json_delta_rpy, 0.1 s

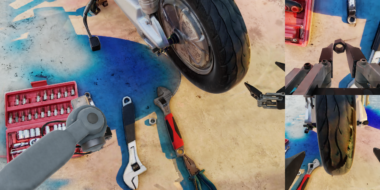R 449 -360 362, 84 34 -42, 38 -93 1, 101. L 445 79 67, 15 -2 -99, 18 -98 5, 19. Camera 103 12 1191, 38 -8 -92, -20 -98 0

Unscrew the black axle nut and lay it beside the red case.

{"right": {"grip": 1.00}, "left": {"position": {"x": -1.2, "y": 0.9, "z": -5.7}, "rotation": {"roll": 0.5, "pitch": 0.3, "yaw": -0.1}, "grip": 0.00}}
